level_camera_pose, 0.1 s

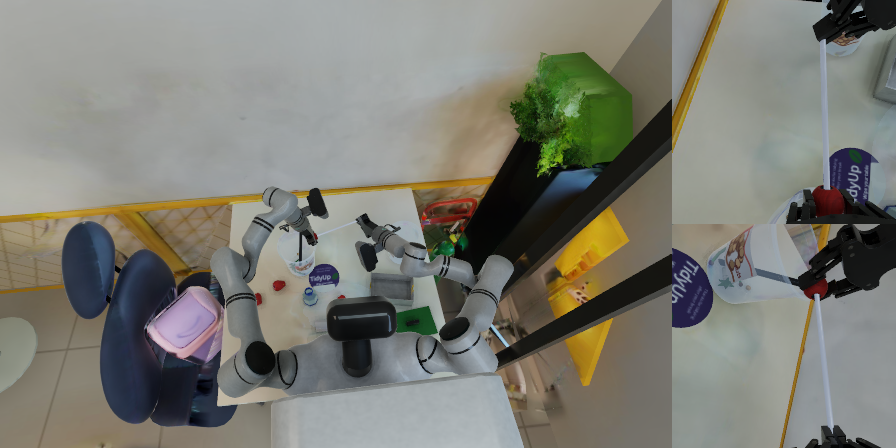R 55 1055 653, -42 55 72, -30 -83 47, 5. L -108 1085 607, 21 96 17, 31 10 -95, 31. Camera 1277, -2 85 52, 100 2 0
R514764413458555572470417547005 L473771402521596517531510405031

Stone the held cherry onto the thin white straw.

R514764413458555572470417547000 L475771402521596517531510405000
